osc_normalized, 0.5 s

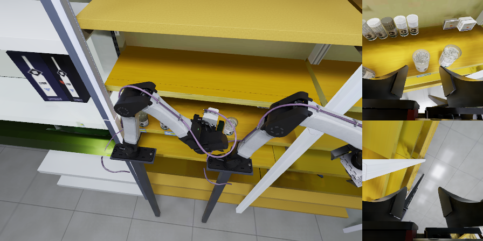R -51 -608 176, 34 -40 -85, -90 -42 -16, 78. L 132 -117 127, 96 -20 -19, -20 -98 0, 77. Camera -421 -54 841, 61 8 -79, 12 -99 0

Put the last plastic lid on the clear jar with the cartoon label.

[0.000, 0.000, 0.000, 0.000, 0.000, 0.000, -0.79, 0.000, 0.002, -0.006, 0.000, 0.000, 0.000, -0.79]
